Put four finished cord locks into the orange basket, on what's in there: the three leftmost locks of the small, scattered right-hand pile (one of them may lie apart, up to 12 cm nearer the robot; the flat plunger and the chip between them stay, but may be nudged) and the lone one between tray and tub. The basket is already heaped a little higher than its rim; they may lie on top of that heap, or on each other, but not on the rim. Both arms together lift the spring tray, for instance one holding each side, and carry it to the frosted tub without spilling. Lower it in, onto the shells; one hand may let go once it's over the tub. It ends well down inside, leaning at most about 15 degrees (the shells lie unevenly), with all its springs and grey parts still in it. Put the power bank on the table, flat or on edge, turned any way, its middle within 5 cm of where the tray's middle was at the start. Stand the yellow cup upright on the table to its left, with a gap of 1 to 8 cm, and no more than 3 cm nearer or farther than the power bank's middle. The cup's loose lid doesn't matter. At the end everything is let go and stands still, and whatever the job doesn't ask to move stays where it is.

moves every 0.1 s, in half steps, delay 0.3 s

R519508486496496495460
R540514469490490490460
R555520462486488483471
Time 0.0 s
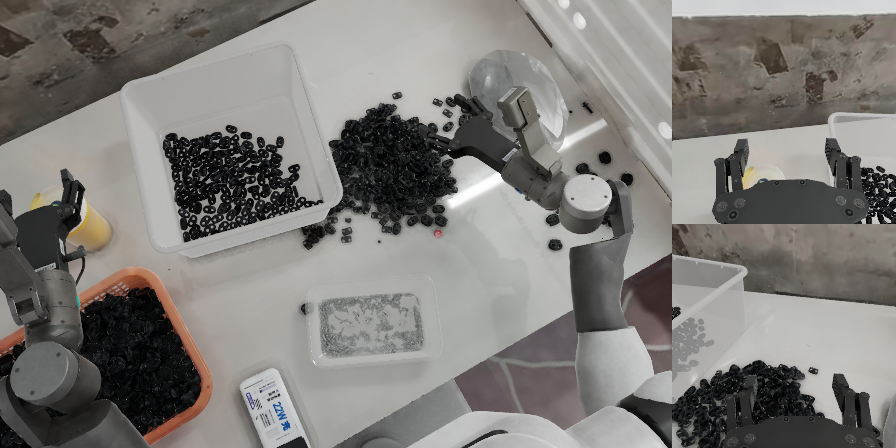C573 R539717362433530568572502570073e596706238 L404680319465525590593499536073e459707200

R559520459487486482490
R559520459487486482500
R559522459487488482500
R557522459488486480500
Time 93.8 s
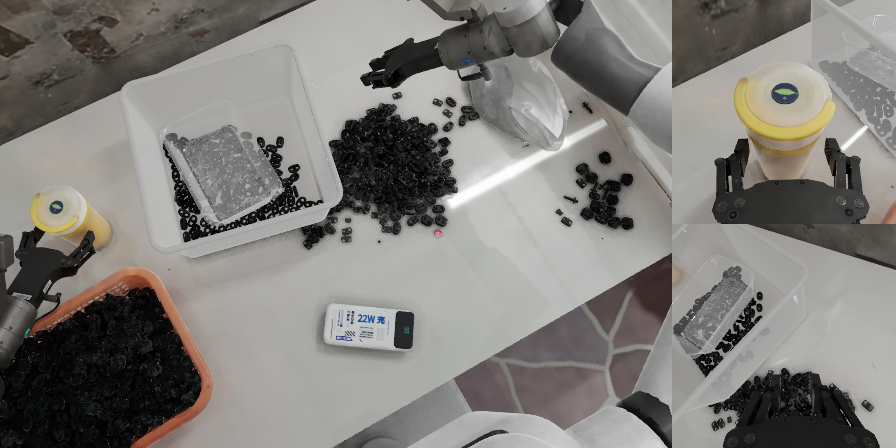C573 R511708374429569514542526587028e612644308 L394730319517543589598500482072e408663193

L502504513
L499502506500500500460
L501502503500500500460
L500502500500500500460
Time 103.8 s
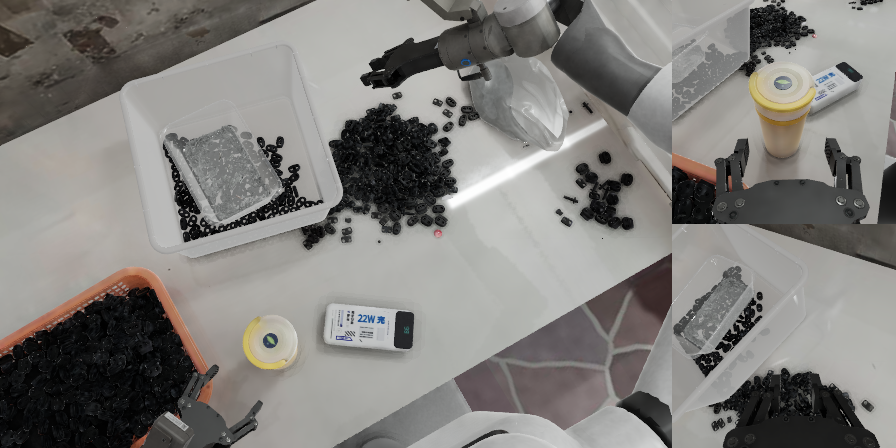C573 R511708374429569514542526587028e612644308 L467718258554543572580500440072e414633155

done
